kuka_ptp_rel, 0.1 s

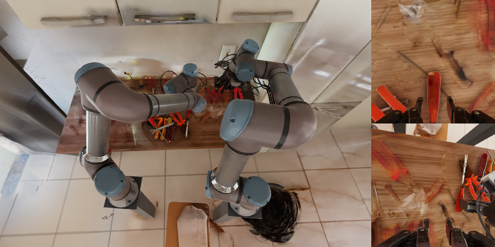R joints 82 -80 101 -105 -72 -14, 542 -167 202, -3 31 -95, -9 94 31, 30. L joints 47 -65 102 -126 -91 -220, 515 -1 61, -4 1 -100, -4 -100 0, 41. Camera -188 -22 1047, 51 3 -86, 6 -100 0

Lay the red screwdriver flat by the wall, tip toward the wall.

R: GRIP(29.1)
L: PTP_REL {A1 -0.02, A2 0.38, A3 0.26, A4 -0.64, A5 0.00, A6 -0.01}
L: GRIP(40.5)
